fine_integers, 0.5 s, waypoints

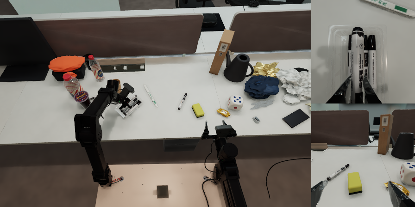R 245 -285 161, 100 6 0, 6 -100 0, 88. L 451 204 73, 35 -36 -86, -71 -71 1, 16. Camera -145 14 969, 54 1 -84, -1 -100 -2
24509,-28493,16135,-21866,-677,-21965,8780,45104,20395,7339,26318,-10890,7074,1595

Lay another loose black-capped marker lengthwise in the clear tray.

24508,-28489,16147,-21862,-680,-21967,8780,46006,19910,3114,26566,-10704,6863,0
